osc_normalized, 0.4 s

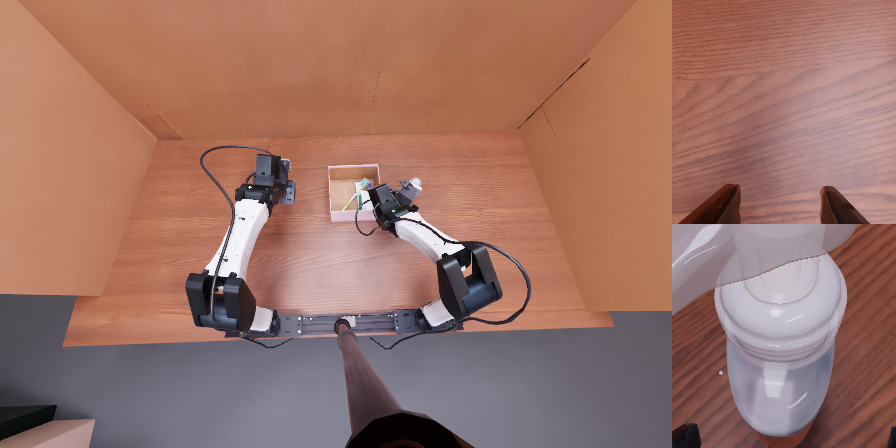R 393 -210 101, 57 -51 -64, -65 -76 2, 66. L 417 194 168, 51 -7 -86, -14 -99 0, 30. Camera 36 39 894, 33 -1 -94, -3 -100 0

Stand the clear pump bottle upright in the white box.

[0.136, -0.150, -0.123, -0.012, -0.003, -0.028, -0.42, 0.000, 0.000, 0.000, 0.000, 0.000, 0.000, 0.32]
